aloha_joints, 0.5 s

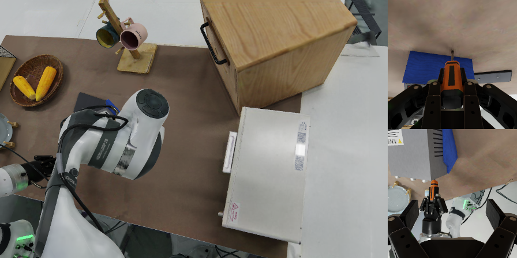R joints 20 -21 -12 -135 38 108 39, 390 -158 243, -14 62 -77, -70 -61 -36, 88. L joints -70 -33 32 -163 67 152 107, 342 103 100, 53 -18 -83, 35 94 2, 25. Camera 254 -572 924, 31 24 -92, 20 -96 -18
[-1.230, -0.582, 0.551, -2.852, 1.178, 2.654, 1.860, 0.29, 0.357, -0.365, -0.204, -2.353, 0.661, 1.881, 0.687, 1.00]

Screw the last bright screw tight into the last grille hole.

[-1.177, -0.532, 0.528, -2.932, 1.385, 2.750, 1.628, 0.00, 0.357, -0.365, -0.204, -2.353, 0.662, 1.881, 0.687, 1.00]
